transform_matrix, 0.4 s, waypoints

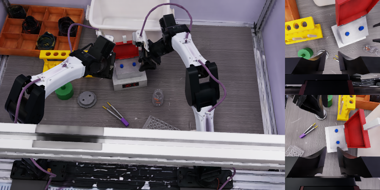R 414 -50 134, -9 82 -57, 99 11 -1, 39. L 369 93 128, 58 -8 -81, -14 -99 0, 43. Camera -391 -88 1284, 50 2 -87, 5 -100 0
right matrix: -0.056 0.994 -0.090 0.414 0.567 0.106 0.817 -0.050 0.822 -0.005 -0.570 0.134; gripper: 0.039
left matrix: 0.800 -0.137 0.584 0.369 -0.113 -0.991 -0.077 0.093 0.589 -0.005 -0.808 0.128; gripper: 0.043

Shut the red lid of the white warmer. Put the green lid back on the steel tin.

right matrix: 0.356 0.889 0.289 0.439 0.715 -0.458 0.528 -0.029 0.602 0.018 -0.799 0.193; gripper: 0.040
left matrix: 0.617 0.525 0.587 0.324 0.363 -0.851 0.379 0.229 0.699 -0.021 -0.715 0.124; gripper: 0.044
